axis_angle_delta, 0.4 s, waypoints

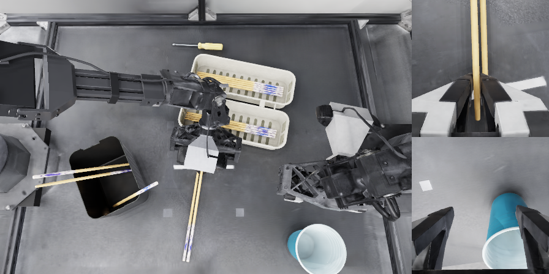R -72 -198 163, 0 1 -100, -17 -99 -1, 56. L -8 3 26, -51 10 -85, 17 99 1, 4. Camera -123 -4 691, 28 0 -96, 0 -100 0

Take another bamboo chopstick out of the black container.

right position: 0.0 0.0 0.0; rotation: 0.17 -0.26 0.95 0.1; gripper: 5.7
left position: -0.5 0.2 0.2; rotation: -0.59 0.14 -0.79 0.9; gripper: 0.0
